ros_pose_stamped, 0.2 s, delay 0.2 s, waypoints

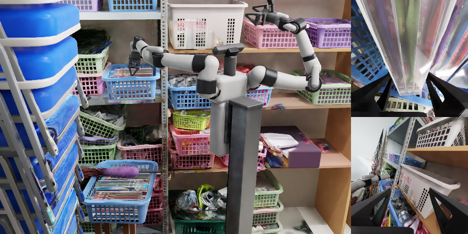R 103 -193 914, 88 43 20, 36 -88 31, 89. L 670 195 546, 28 8 -96, -85 49 -21, 71. Base. Camera -1290 1220 1061, 78 -53 -34, -56 -83 0
right_pose: {position: {x: 0.1033, y: -0.1928, z: 0.9145}, orientation: {x: -0.586, y: -0.240, z: -0.772, w: 0.049}}
right_gripper: {position: 0.0892}
left_pose: {position: {x: 0.6696, y: 0.1948, z: 0.5463}, orientation: {x: -0.503, y: 0.851, z: -0.037, w: 0.143}}
left_gripper: {position: 0.0711}
base: {forward: 0.0000, left: 0.0000, turn_left: 0.000}

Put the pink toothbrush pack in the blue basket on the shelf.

right_pose: {position: {x: 0.1036, y: -0.1932, z: 0.9141}, orientation: {x: -0.588, y: -0.238, z: -0.772, w: 0.045}}
left_pose: {position: {x: 0.6720, y: 0.1935, z: 0.4999}, orientation: {x: -0.504, y: 0.853, z: -0.017, w: 0.133}}
left_gripper: {position: 0.0839}
